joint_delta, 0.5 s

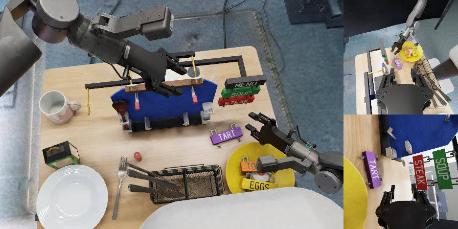R joints 15 78 -76 -104 -18 -5 -32, 351 -236 98, 77 54 -34, 46 -9 88, 41. L joints -96 45 93 -93 -63 19 -65, 370 -9 384, -24 -77 -60, -96 29 1, 43. Camera 96 43 912, 36 -5 -93, -13 -99 0

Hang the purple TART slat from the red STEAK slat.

R570513534530658371774501 L500500500500500500500501
